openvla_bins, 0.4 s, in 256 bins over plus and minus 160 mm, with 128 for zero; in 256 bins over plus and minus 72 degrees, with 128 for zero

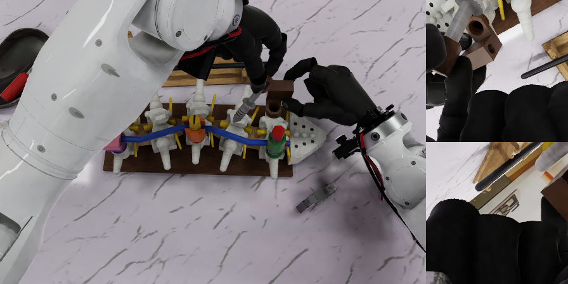R 126 -85 685, -99 2 16, -3 94 -33, 18, tips -12 -129 205, -5 -150 197, -24 -125 103, -9 -127 94, 10 -120 89. L 75 -88 589, 44 78 44, 25 -58 78, 14, tips 1 149 191, 4 161 184, -15 136 94, 0 135 82, 16 127 79. Camera 700, -2 -35 -93

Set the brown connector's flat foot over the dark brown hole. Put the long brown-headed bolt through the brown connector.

128 128 128 128 128 128 0 128 128 128 128 128 128 128 128 128 128 128 128 128 128 128 134 126 126 142 135 112 0 128 128 128 128 128 128 128 128 128 128 128 128 128 128 128
